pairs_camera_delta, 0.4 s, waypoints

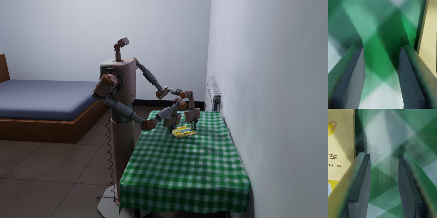R 45 183 1959, -17 84 51, -83 16 -54, 17. L 245 159 2039, 11 97 22, -83 21 -52, 21. Camera 863, 0 -94 -34

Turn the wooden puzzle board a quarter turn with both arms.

R: position x=+0 y=-1 z=+4 rotation rx=+0.8 ry=+2.0 rz=+0.9 grip=+1 | L: position x=-1 y=+2 z=-7 rotation rx=-0.3 ry=+2.1 rz=+0.6 grip=+1
